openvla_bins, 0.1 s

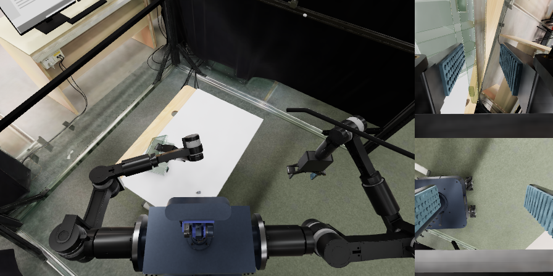R 403 170 1064, -2 51 86, 100 4 0, 84. L -249 65 1291, -59 -4 80, -69 -50 -53, 39. Camera 1291, 1 -50 -87

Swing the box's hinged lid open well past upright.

128 128 128 128 128 128 255 121 124 123 128 133 126 125
